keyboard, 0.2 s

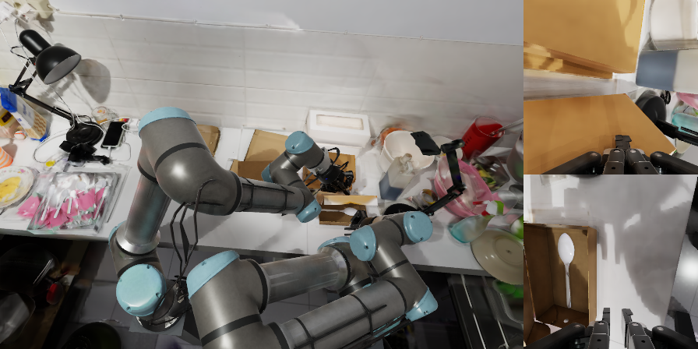R 322 920 407, -24 91 34, -4 34 -94, 16. L 326 880 545, 67 74 -10, 74 -67 4, 1. Camera 1015, 2 82 57, 100 -2 0

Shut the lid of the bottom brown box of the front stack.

L> a1 f8 s8 k1 x1
